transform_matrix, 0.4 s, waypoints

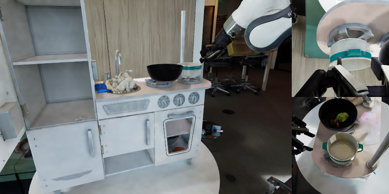R 564 -80 568, 72 -6 -70, 12 99 4, 54. Camera 1 543 669, 83 -45 -32, -48 -87 -3
matrix: -0.689 0.119 0.715 0.564 0.110 0.992 -0.059 -0.080 -0.717 0.039 -0.696 0.568; gripper: 0.054

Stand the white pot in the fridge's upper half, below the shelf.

matrix: -0.696 0.108 0.710 0.578 0.075 0.994 -0.077 -0.077 -0.714 0.000 -0.700 0.572
